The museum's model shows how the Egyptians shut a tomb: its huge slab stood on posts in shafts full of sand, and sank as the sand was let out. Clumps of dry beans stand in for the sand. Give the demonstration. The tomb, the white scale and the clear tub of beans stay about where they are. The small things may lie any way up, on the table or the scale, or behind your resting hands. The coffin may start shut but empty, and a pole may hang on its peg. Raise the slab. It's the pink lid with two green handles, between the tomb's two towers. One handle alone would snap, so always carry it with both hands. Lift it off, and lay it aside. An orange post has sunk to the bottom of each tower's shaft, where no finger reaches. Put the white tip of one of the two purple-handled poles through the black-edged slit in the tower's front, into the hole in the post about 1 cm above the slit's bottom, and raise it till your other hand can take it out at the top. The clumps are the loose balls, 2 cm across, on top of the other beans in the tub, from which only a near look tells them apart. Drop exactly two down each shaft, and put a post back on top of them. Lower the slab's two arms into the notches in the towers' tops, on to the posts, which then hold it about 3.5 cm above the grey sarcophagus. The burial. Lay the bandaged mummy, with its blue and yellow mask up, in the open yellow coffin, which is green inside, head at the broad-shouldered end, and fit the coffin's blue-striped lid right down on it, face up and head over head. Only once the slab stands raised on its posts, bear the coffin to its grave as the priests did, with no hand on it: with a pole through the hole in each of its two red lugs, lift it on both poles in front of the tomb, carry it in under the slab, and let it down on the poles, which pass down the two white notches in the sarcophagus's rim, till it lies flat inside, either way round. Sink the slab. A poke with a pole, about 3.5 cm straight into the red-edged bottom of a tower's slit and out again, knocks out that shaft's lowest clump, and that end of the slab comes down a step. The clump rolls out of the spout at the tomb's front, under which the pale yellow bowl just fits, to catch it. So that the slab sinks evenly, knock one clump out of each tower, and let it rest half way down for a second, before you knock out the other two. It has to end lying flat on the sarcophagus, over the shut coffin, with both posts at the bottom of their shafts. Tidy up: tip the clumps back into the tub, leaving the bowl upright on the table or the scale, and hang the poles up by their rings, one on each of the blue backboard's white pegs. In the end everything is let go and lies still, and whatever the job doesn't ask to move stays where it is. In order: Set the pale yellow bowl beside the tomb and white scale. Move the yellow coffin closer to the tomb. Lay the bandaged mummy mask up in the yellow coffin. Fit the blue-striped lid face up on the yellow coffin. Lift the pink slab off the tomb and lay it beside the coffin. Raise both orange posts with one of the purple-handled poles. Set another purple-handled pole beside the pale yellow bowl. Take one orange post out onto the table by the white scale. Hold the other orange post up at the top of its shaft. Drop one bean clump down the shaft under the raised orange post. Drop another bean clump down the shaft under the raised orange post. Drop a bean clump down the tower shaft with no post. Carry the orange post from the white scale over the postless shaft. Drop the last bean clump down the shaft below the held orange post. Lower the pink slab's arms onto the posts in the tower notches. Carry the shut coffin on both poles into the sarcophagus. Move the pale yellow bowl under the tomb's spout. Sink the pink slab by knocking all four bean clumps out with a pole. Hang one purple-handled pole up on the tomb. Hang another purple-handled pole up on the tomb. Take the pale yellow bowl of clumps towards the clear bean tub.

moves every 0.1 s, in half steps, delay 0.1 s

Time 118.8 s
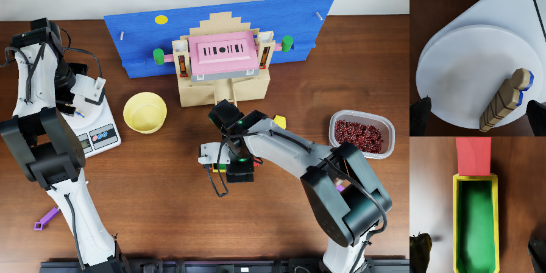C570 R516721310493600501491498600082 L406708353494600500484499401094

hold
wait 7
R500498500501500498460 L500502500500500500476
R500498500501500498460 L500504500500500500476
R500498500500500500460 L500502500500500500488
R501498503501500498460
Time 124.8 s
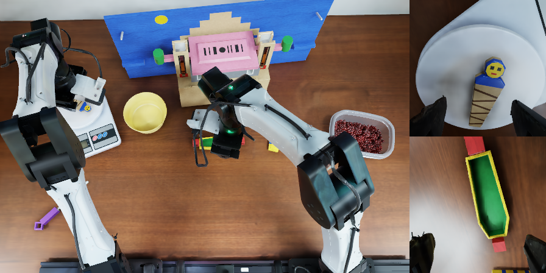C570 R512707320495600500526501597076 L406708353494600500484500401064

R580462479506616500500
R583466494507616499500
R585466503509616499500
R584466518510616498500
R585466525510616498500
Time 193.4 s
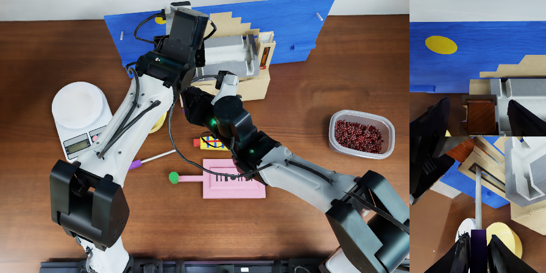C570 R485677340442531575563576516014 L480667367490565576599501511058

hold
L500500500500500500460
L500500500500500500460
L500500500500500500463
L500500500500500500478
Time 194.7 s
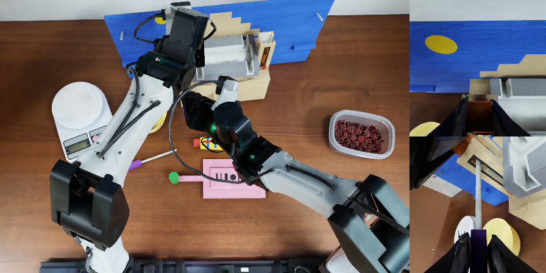C570 R486677335443532576563576516014 L480668367490565576599501511022

R513506406493500501490 L500492500
R514508426493502501490 L500492500
R513510447494502500490 L500492500
R511512470494502500490 L499492502
R508514482 L499492502
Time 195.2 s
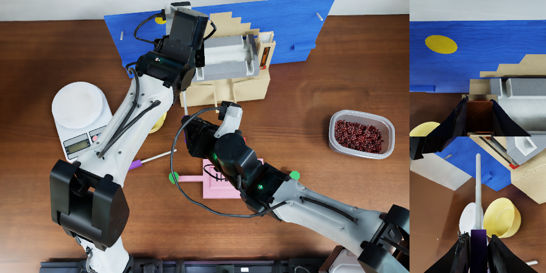C570 R487676321442532575563576515014 L480668367490565576599502511022

R506514485 L500484500
R504514486 L502476501
R502512486 L502460501
R502512486 L502442501
R503508488 L502430501505500498490
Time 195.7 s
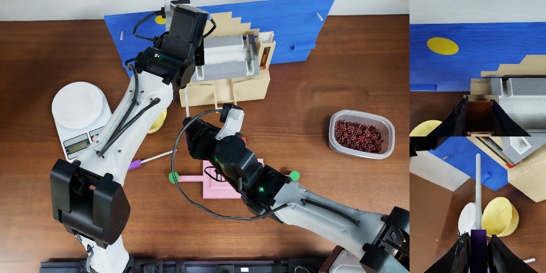C570 R488677320443533575563577514014 L480666367490566574599502511022

R501504492 L501426503507498499490
R500502496 L501442503507498499490
R499502497 L502458505507498499490
L502482505
L502492505
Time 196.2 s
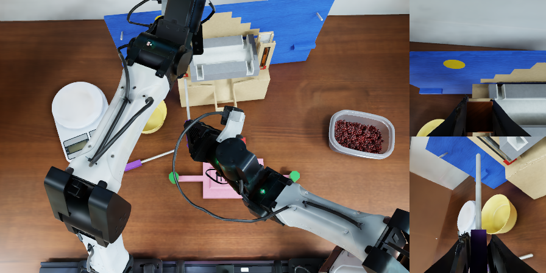C570 R488677319443534575563577513014 L480655366491565575599501511022

L502494505
L502496505
L502494505
L502494505
L503494503
L501494503
L502496501
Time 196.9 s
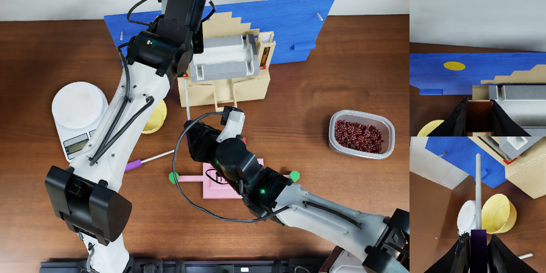C570 R488678319443534575563577513014 L479655367490565575599502511022

hold
hold
hold
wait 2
R548504500498500499490 L502488501506500500490
R598510500 L502476501513500501490
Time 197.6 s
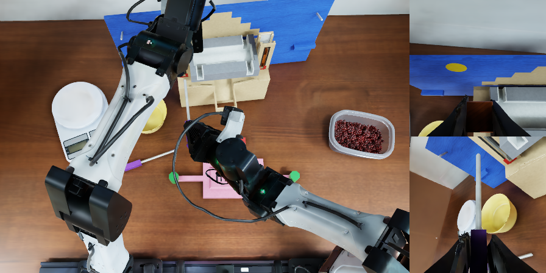C570 R489678319443534574563577513014 L479654367490564576599502512021

R636516501496500498490 L496462494521500502490
R646518503 L489454480526502506490
R640528496498494495490 L459496442512508507490
R636536492498490495490 L432536409501512509490
R626548490498486495490 L415572393491516507490
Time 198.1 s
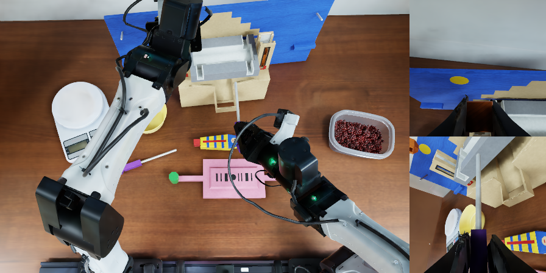C570 R520682320448537577563577505014 L477651366490553584599499512021

R619560489499482497490 L407588396487518505490
R569556505499480497490 L414596395486522503490
R520540524503478499490 L425598395484524502490
R489526541503480497490 L429598394485526500490
R489514556502488496490 L431596395487528501490
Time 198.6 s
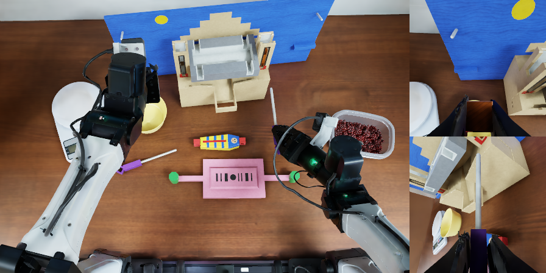C570 R539694322445541573563577504014 L453670343491559580600503509021

R492492560507492499490 L434598394487530501490
R496480557512496498490 L437600396487532499490
R499484539510498498490 L441600397487532499490
R502486527507498499490 L446600397488534497490
R503484523507498499490 L449598399490536498490
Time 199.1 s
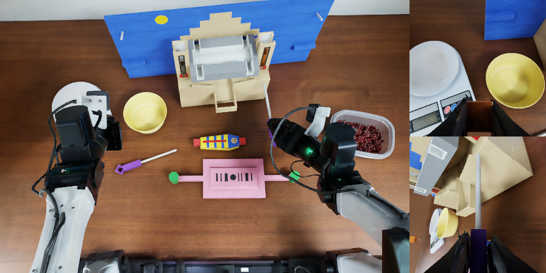C570 R538695327443541571563577506014 L432690322495568574600503503021

R503484523507498499490 L453594400493538497490
R503484525508500497490 L474582422496538498490
R503486523508500497490 L495568444501538498490
R503490519505500498490 L519560469503532497490
R504496510 L527554481504524495490
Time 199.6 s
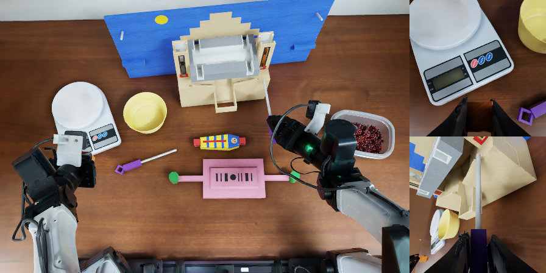C570 R538694329443540572564577508014 L420705309502571570600503493021

R502496505 L531550487502518494490
L528550486501514492490
L527544483499510491490
L525536482499510491490
L524524484499508491490
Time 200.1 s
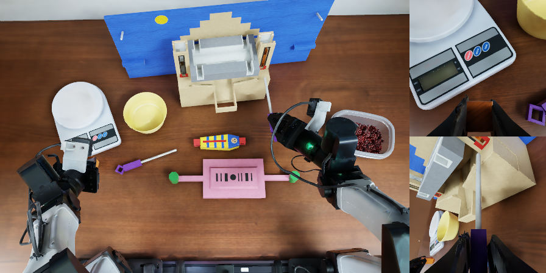C570 R538693330443539572564576508014 L421712309505571571599504489021

L523516486499508491490
L523512486500508494490
L523512486500508494490
L523512486500508494490
L523512486501508492490
L517508490500506494490
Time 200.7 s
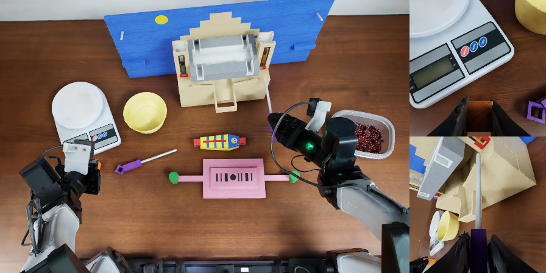C570 R538693330443539572564577508014 L421714308507571570599503488021

L514504493502504496490
L511504494
L507504494
L503504497
L501504498
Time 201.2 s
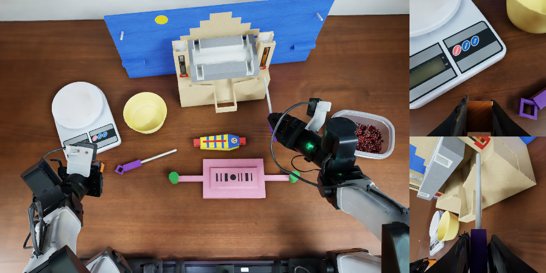C570 R538693330443539572564577508014 L423714308510570571599502485021

L501504498
hold
L501504498
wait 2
R499500508 L501502498498500499528
R498500514 L501502498498500499528
R499502528 L500502500498500499521
R498506536 L496496505
R498506532 L496494505
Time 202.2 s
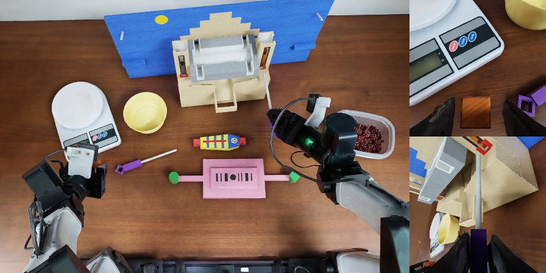C570 R538693334443539573564577509014 L424715307510571570599500485048

R497504523 L496492505
R498504510 L493480497
R498506504 L488466488
R500508500 L480438476507500505500
R501508498 L475414472511502509500
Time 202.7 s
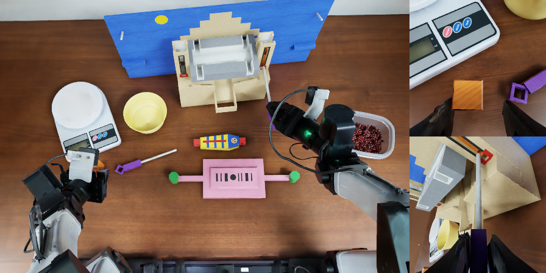C570 R537692337443539573564577509014 L425716302512574566599495487048

R499508497 L506402500521502511510
R499506497 L541402532527502513510
R499508497 L581410556526496506505
R498506499 L600422561518486499500
R499504497 L596430566515474495500
